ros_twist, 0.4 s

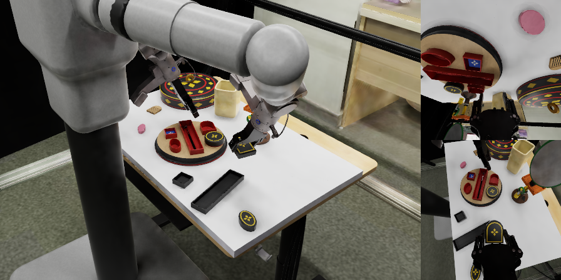R 311 -216 121, 11 52 -85, 97 -22 -1, 52. L 362 93 72, 39 -15 -91, 22 97 -7, 57. Camera -359 -932 783, 51 66 -55, 79 -61 0

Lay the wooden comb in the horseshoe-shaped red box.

right_twist: {linear: {x: 0.000, y: -0.047, z: 0.001}, angular: {x: 0.00, y: 0.00, z: 0.00}}
right_gripper: {position: 0.011}
left_twist: {linear: {x: -0.029, y: 0.145, z: 0.005}, angular: {x: 0.05, y: 0.50, z: 0.37}}
left_gripper: {position: 0.056}
